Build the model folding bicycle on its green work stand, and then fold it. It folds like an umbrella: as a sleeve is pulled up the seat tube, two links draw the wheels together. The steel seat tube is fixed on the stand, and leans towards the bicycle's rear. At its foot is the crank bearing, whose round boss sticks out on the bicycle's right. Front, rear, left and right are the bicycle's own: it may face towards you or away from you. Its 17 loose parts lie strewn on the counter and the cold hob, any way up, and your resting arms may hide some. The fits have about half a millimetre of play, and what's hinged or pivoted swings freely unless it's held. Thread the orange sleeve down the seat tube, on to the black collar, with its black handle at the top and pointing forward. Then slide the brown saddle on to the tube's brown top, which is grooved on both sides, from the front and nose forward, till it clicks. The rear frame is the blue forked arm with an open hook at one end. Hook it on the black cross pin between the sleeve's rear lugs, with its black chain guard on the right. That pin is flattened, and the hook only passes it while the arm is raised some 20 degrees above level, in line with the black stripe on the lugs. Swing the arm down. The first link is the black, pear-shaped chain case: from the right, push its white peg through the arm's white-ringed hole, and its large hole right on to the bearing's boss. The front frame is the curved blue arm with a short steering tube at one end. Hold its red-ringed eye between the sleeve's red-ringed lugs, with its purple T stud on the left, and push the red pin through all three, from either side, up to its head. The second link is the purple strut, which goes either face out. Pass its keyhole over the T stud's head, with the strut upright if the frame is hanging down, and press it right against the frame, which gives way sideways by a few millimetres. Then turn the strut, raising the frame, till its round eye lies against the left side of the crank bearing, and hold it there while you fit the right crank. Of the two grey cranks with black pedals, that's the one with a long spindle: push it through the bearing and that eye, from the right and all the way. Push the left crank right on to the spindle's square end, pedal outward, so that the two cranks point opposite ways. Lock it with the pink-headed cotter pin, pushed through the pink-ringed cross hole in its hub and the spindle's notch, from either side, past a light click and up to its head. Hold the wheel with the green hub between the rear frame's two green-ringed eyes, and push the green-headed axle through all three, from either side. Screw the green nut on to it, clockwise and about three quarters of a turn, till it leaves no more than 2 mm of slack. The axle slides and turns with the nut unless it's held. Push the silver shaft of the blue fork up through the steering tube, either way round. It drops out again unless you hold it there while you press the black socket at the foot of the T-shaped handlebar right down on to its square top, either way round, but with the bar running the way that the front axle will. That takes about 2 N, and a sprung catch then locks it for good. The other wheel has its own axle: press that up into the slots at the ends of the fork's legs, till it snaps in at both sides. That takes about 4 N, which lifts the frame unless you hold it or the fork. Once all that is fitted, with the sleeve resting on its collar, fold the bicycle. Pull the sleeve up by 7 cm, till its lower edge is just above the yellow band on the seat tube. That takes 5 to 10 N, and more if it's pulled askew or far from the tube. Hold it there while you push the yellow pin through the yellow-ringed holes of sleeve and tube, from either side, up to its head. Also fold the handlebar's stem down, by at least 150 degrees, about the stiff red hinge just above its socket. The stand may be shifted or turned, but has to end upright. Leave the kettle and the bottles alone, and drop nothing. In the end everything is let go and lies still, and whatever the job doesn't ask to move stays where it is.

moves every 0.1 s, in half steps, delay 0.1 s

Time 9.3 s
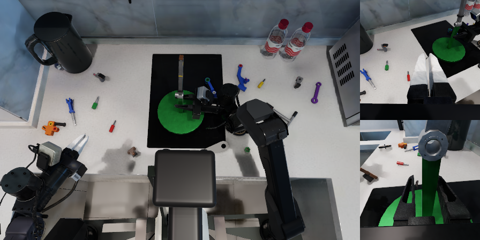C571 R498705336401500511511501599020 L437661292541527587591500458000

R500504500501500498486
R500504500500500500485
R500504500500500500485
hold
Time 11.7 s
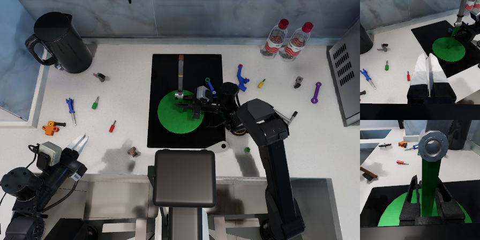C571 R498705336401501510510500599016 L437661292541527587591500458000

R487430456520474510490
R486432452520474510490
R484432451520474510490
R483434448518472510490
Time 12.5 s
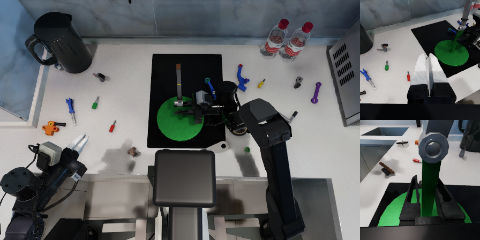C571 R497705328400502494494500600016 L437661292541527587591500458000

R483438455517476514490
R484438457517478514490
R484438464517480514490
R486438470517482514490
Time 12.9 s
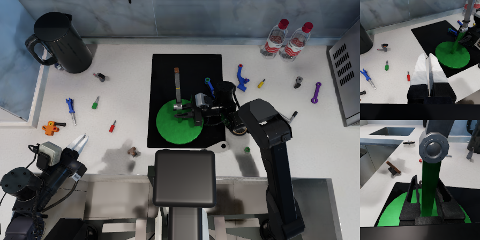C571 R497705325401502489489500599016 L437661292541527587591500458000

R490460478510494509490
R493482483502506507490
R493498481499502504490
R496514480496498499490
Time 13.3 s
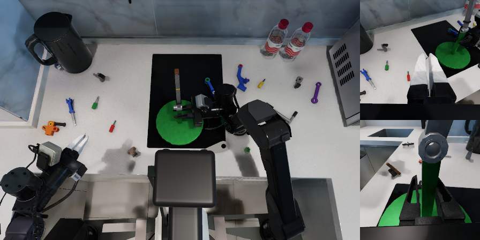C571 R497704324400500492492500600016 L437661292541527587591500458000

R496512480496496499490
R495506482
R495506482498494499490
R495506482498494499490
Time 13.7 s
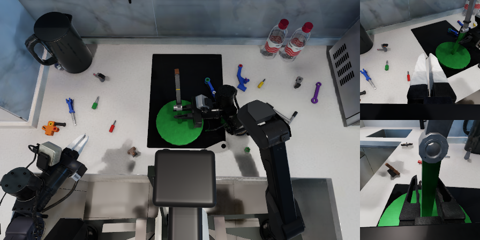C571 R497704324400500493493500600016 L437661292541527587591500458000

R495506482498494499490
R493506481497494501490
R493506481497494501490
R495506482496494499490
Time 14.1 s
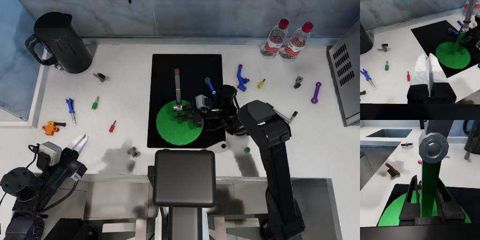C571 R497704324400500493493500600016 L437661292541527587591500458000

R495506482496494499490
R495506482496494499490
R495506482496494499490
R495506482496494501490
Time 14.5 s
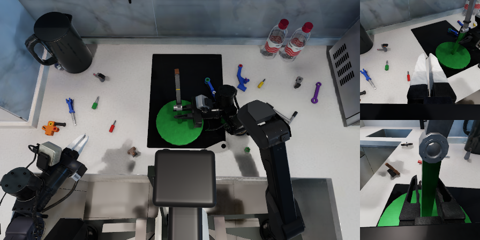C571 R497704324400500492492500600016 L437661292541527587591500458000

R495506482496494501490
R495506482498494499490
R495506482496494499490
R495506482496494499490
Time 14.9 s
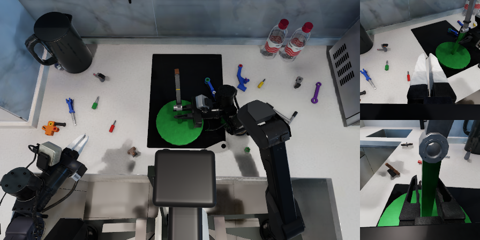C571 R497704324400500492492500600016 L437661292541527587591500458000

R493506481496494501490
R495506482496494501490
R497502491498498499520 L493504517497498510529
R498498499500500500520 L484510531493496521529
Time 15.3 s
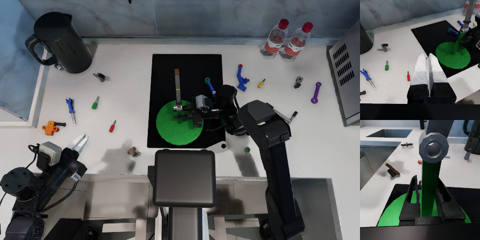C571 R497704324400500492492500600018 L436661292541527587591501458004

R502498501500500500516 L468524561483498541521
R506494506 L457536583476500555500
R513490506 L438558604467506565500
R518490504 L426578609459514571500
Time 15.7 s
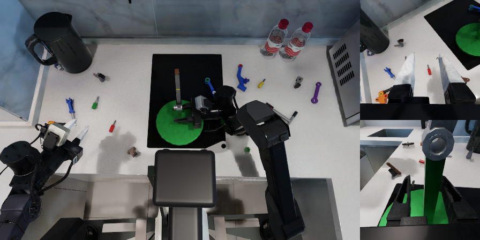C571 R496705323400500491491500600035 L430664304529546584585528455029

R534490506 L409594601451518568500
R545490510 L405604589448524563500
R554480521499512496500 L400614571445532554500
R559472531496520492500 L396622555443536547500
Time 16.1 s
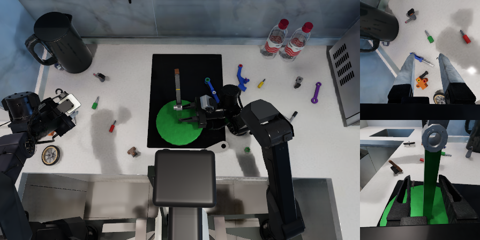C571 R502705324400501492492501600035 L413680322511578562554548431029

R571450548492532487500 L393628533442540536500
R580436559487544481500 L394630517440544529500
R601418557484556476500 L397626495441542519500
R618410550483564474500 L407620483446542510500
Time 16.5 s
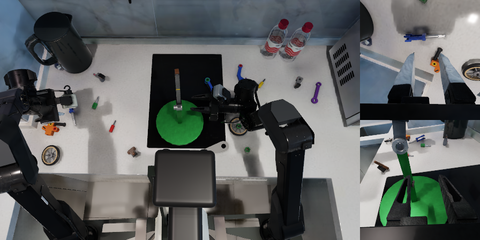C571 R515698334402513515517510598035 L394701327501596528514527405029

R634412528482568471500 L429596478457532503500
R641416507482570471500 L448572477469522499500
R641426478481568473500 L473542485482512498500
R641432459483566474500 L485518493492502499500
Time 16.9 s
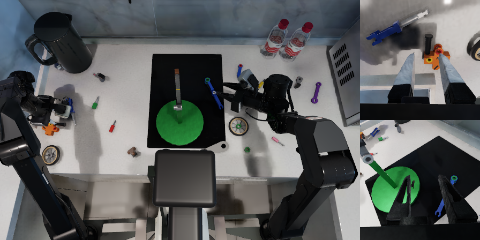C571 R540685339425537554562515577035 L381718323501600502491502400029

R638444435485566474500 L497504497
R632450420487564475500
R612462412488554477500
R594470414490548480500
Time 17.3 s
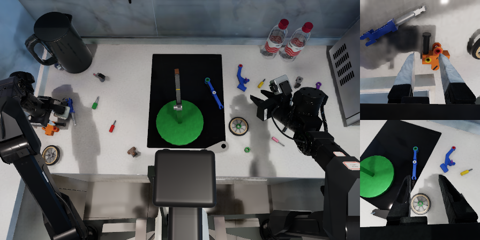C571 R567677328463556574591508540035 L380719323501600500491500400029

R565480433493534487500
R543484451497522491500
R523490474499512496500
R508496488
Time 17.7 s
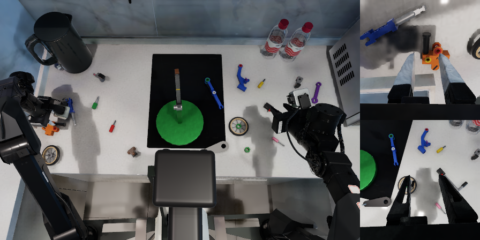C571 R578674317484562577598501520035 L380719323501600500491500400029

R504498495
R504498495
R503496497
R503496497
R501496496
R501496496
R501496496
R501496496
R501496496
R501496496
R501496496
R501496496
R501496496
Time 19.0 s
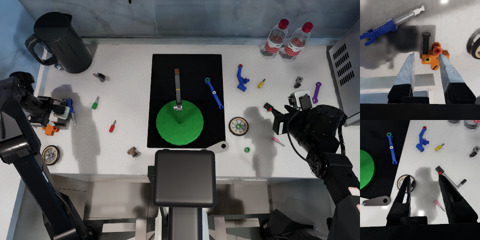C571 R579674316485563576598501519035 L380719323501600500491500400029

hold
hold
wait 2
L500514500
L502528501
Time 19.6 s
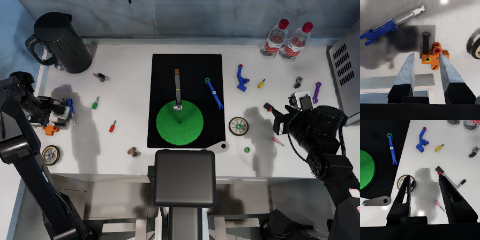C571 R579673316485562577598501519035 L380719323501600500491500400029

L503550497499502502500
L504562495
L506558494
L506550495
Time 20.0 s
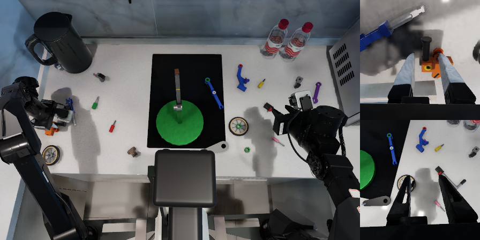C571 R579673316485562577598501519035 L380727323500600501490501401029

L505536497
L505524497
L504514499
L504508499
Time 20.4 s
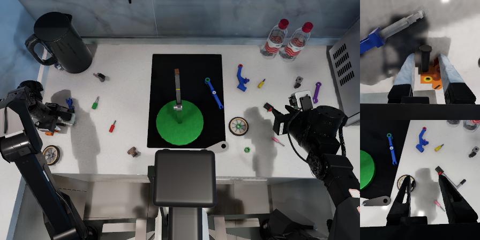C571 R579673316485562577598501519035 L380732322500600500490500401029

L504506501498500499471
L504506501500500500471
L504508501500500500485
L504506501500500500491
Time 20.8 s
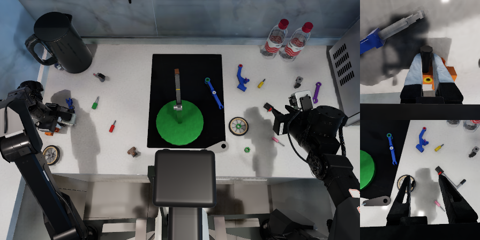C571 R579673316485562577598501519035 L380732322500600500490500401010

L504506501498500499491
L504506501498500499491
L504508499
L504508501
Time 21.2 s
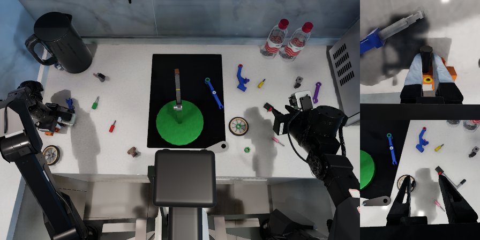C571 R579673316485562577598501519035 L380732322500600500490500401010

L504506501
L504506499
L504508499
L504508501
L504506501
L504506501
L504508499
L504508501
L504506501
L504506499
L504508499
L504508501
L504506501
L504506499
L504508499
L504506501
L504506501
L504506499
L504508499
L504506501
L504506501
L504506501
L504508499
R486492512503492503500 L502498501
R472484523507486504500 L499488502
R441468540513472511500 L506472508504500499491
R417460551516460516500 L514460517507502498491
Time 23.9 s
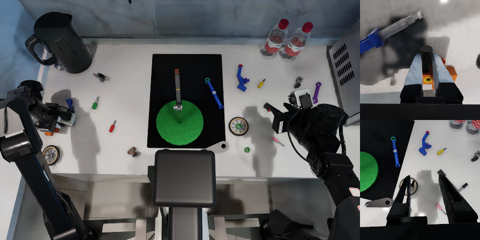C571 R576671318479559578597503524035 L380731322500600499490499401010

R392448556521450519500 L532444539516506497491
R375440557526444523500 L545434563525508493491
R362434544528438524500 L574432584537512489491
R359434533528438524500 L591432598545516485491
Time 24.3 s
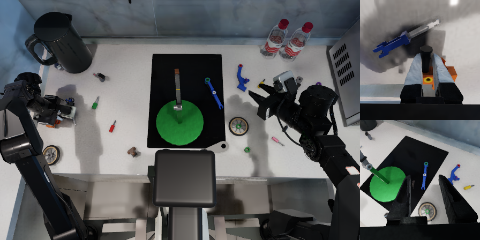C571 R555660328445542572582509557035 L386722330505599510487511402010

R363434515526438523500 L606428596546520481491
R367438504526440523500 L612424590544522480491
R392452495521452519500 L614416578544522480491
R415464490518462516500 L618408571543524478491
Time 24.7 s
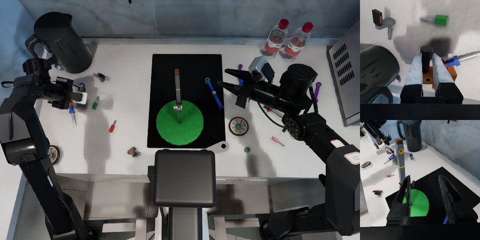C571 R530647330415519549551507586035 L406709347521590537478541412010

R450478493512478510500 L621400555541526475491
R472488495507488504500 L622400547539526475491
R488496498504494501500 L620394532538526474491
R492498499 L619390521538528474491
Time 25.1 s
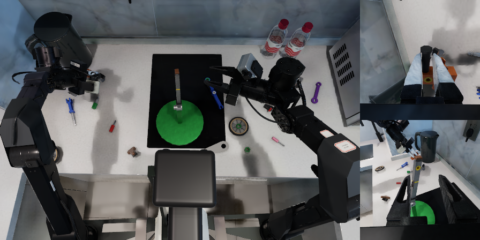C571 R521643329408511538538504592035 L428691358543573554475567430010

R494500500 L617384508538530474491
R496500501 L616382497536532474491
R496500499 L612380483533532475491
R496500499 L609380474533532475491
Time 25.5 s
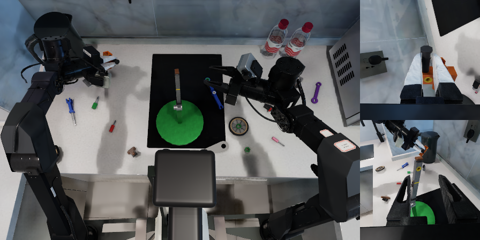C571 R521643329408511537538503593035 L450670359565549557477585453010

R496500501 L603374461534534473491
R496500501 L599374452534536473491
R496500499 L597392440525536474491
R496502499 L601408433517536474491
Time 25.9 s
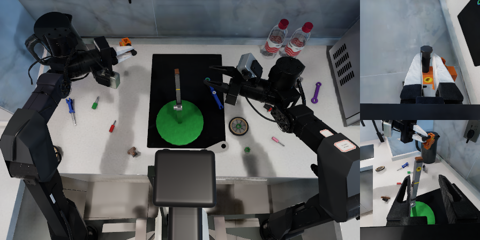C571 R521643329408511537538503593035 L470648352585525547485596477010

R496502499 L600430429508536475491
R496500501 L599446426503534478491
R496500501 L588468434495530482491
R496500499 L580478439493530483491
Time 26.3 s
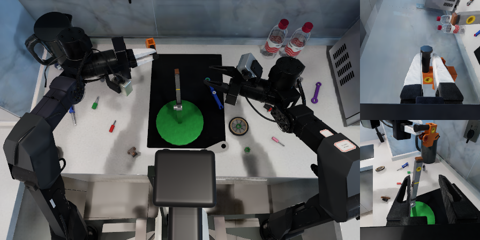C571 R521643329408511537538503593035 L488635339596508528496598483010

R496502499 L562486450493524487491
R496502501 L551490457497518491491
R496500501 L536496472496512492491
R496500501 L526496479497510495491
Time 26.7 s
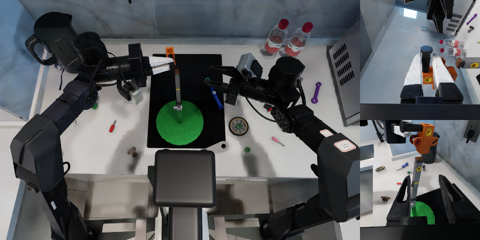C571 R521643329408511537538503593035 L499631330599501514502598480010

R496502499 L514500490499506497491
R496502499 L508502494
R496500499 L505502497
R496500501 L505500497
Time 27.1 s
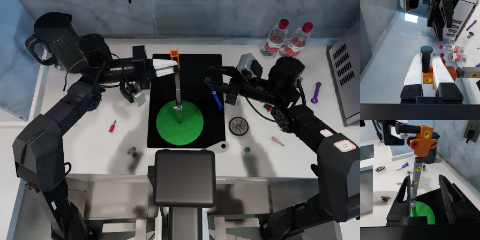C571 R521643329408511537538503593035 L500631328599500511503598479010

R496500501 L505500497
R496500499 L505500497
R496502499 L505500497
R496502499 L505500497
R496500501 L505502497
R496500501 L505502497
R496500499
R496502499
R496502501
R496500501
R496500499
R496502499
R496502499
R496500501
R496500501
R496500501
R496502499
R496502499
R496502499
R496500501
R496500501
R496500499
R496502499
R496502499
R496500501
R496500501
R496500499 L499498497502500501491
R496502499 L498496493504502501491
R496502499 L498496493
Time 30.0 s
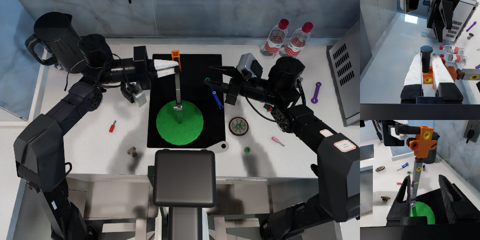C571 R521643329408511537538503593035 L501631328599500510503598479010

R496500501 L499498496
R496500501 L499496497
R496500499 L499496497
R496502499 L499496497
R496502499 L499496497
R496500501 L499496497
R496500501 L498494499
R496500499 L498494499
R496502499 L498494499
R496502499 L498496499
R496500499 L498496499
R496500501 L498496499
R496500501 L498496499
R496500499 L498496499
R496502499 L498496499
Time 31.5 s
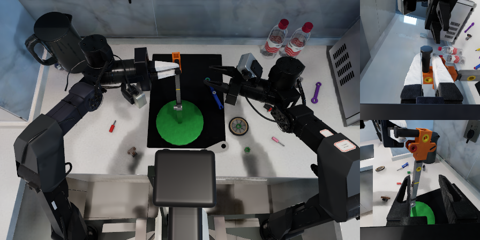C571 R521643329408511537538503593035 L501632327600500509502598479010

R496502499 L498496499
R496500499 L498496499
R496500501
R496500501
R496502499
R496502499
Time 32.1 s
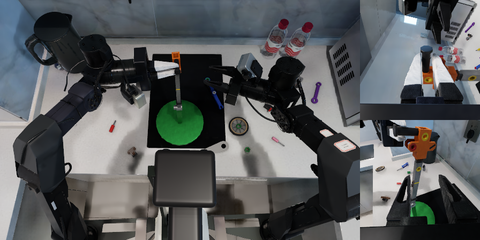C571 R521643329408511537538503593035 L501632327600500509502598479010

R496500501
R496500501
R496502499
R496502499
R496500501
R496500501
R496502499
R496502499
R496500501 L500502500504498501491
R496500501 L497504501
R496500499 L496504499
R496502499 L500506500
R496502499 L503508503
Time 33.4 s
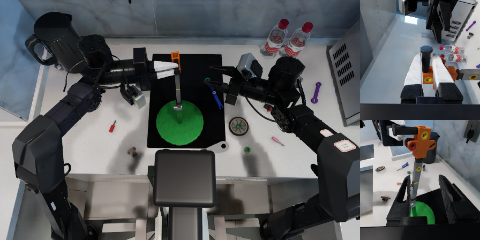C571 R521643329408511537538503593035 L501631327600500510502598481010

R496500499 L504506501
R496500501 L503506499
R496500501 L500508500
R496500499 L498506499
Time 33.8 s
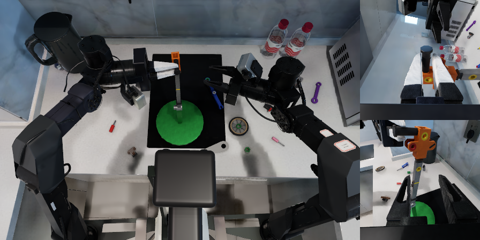C571 R521643329408511537538503593035 L501632327600500510502598481010

R496502499 L499506502
R496502499 L501508503498500499491
R496500499 L500512500
R496500501 L499518497
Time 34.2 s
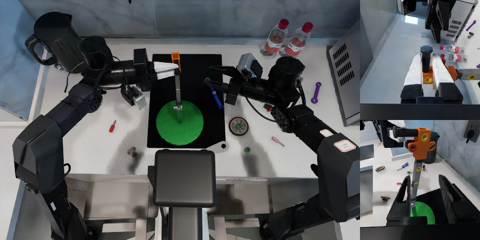C571 R521643329408511537538503593035 L501632327600500510502598482010

R496500501 L499514497
R496502499 L499514497
R496502499 L499514497
R496500501 L499516497
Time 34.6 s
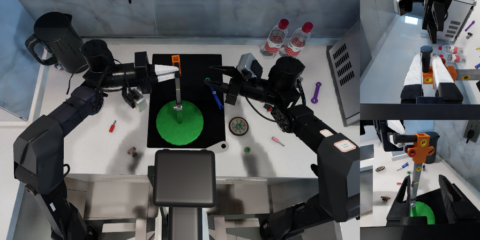C571 R521643329408511537538503593035 L501635326600500510502598482010

R496500501 L498512499
R496502499 L498506499
R496502499
R496500499
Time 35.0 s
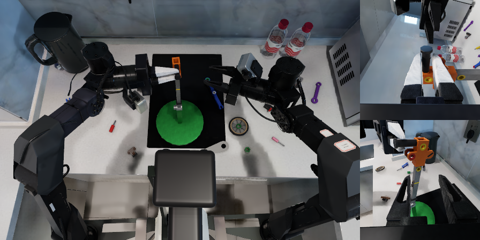C571 R521643329408511537538503593035 L501636326600500510502598481010

R496500501
R496500501
R496502499
R496502499
R496500501
R496500501
R496502499
R496502499
R496500501
R496500501
R496502499
R496502499
R496500499
R496500501
R496500501
R496502499
R496502499
R496502499
R496500501
R496500501
R496500499
R496502499 L501508498
R496502499 L501518496
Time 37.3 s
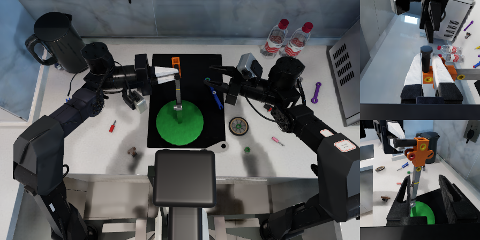C571 R521643329408511537538503593035 L501636326599500510502598481010

R496500499 L502534494
R496500501 L502550492
R496500501 L505564491494502505491
R496500499 L507578490489502507491
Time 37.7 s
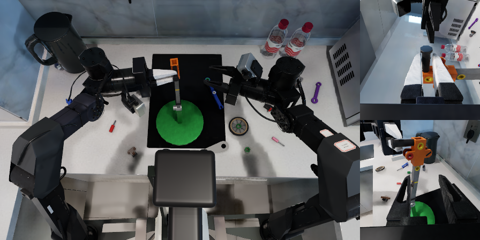C571 R521643329408511537538503593035 L500636325599496512505599487010

R496502499 L512594489486504510491
R496502499 L516610488482506511491
R496500499 L519626487477506514491
R496500501 L522642484470508516491
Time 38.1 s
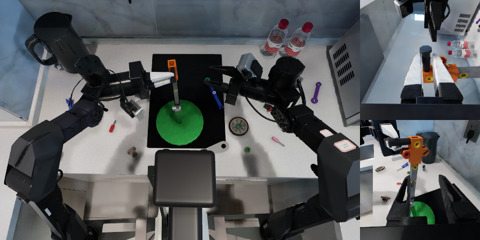C571 R521643329408511537538503593035 L498636324599492515509600496010

R496500501 L524658483465510516491
R496502499 L527674481462512520491
R496502499 L529688480457514522491
R496500499 L530702478452516527491
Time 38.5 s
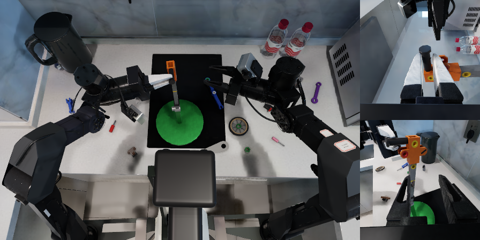C571 R521643329408511537538503593035 L497636323597485517514599506010

R496500501 L530712478447518527491
R496500499 L530720478442520530491
R496502499 L531722481438520531491
R496502499 L533724481435520532491
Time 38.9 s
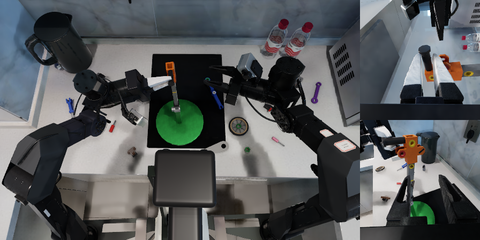C571 R521643329408511537538503593035 L497636322597482518516598513011

R496500501 L533724483435520532491
R496500501 L533724483435520534491
R496500499 L533724483435520534491
R496502499 L533724483435520534491
R496502499 L533724483435520534491
R496500501 L533724483433520533491
R496500501 L533724483433520533491
R496502499 L533724483433520533491
R496502499 L533724483433520533491
R496500501 L533724483433520533491
R496500501 L533724483433520533491
R496502499 L533724483433520533491
R496502499 L533724483433520533491
R496502499 L533724483433520533491
R496500501 L533724483433520533491
R496500501 L533724483433520533491
R496502499 L533724483433520533491
R496502499 L533724483433520533491
R496500501 L533724483433520533491
R496500501 L533724483433520533491
R496502499 L533724483433520533491
R496502499 L533724483433520533491
R496500501 L533724483433520533491
R496500501 L533724483433520533491
R496502499 L533724483433520533491
R496502499 L500500500500500500491
R496502501
R496500501 L506520502494502505491
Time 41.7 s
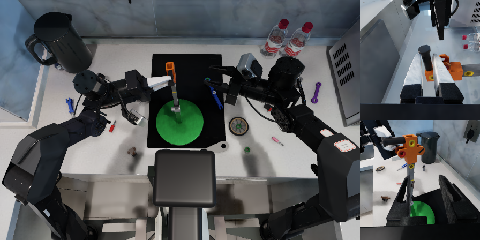C571 R521643329408511537538503593035 L497636322596481519516598513011

R496500499 L509522497494506505491
R496502499 L509520497495506503491
R496502499 L511520497497506503491
R496500501 L511520497497506503491
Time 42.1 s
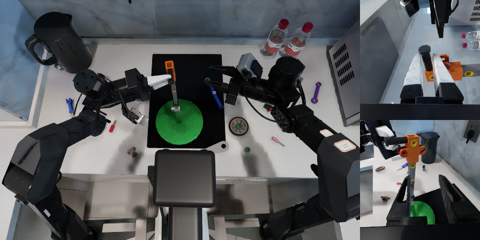C571 R521643329408511537538503593035 L497636323596482520516598512011

R496500501 L511518497497506503491
R496502499 L512516495497506503491
R496502499 L514516496497506503491
R496500499 L514514496497506503491
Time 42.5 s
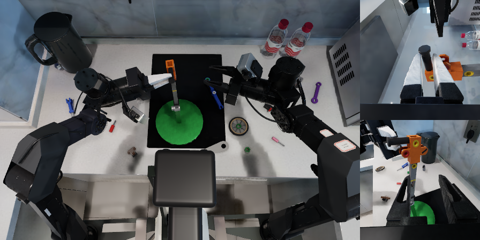C571 R521643329408511537538503593035 L497636324596482520516598511011

R496500501 L512514495499506502491
R496500501 L510514495499506502491
R496502499 L510514495499506502491
R496502499 L511514493499506502491
R496500499 L512510495497506503491
R496500501 L514506496494506505491
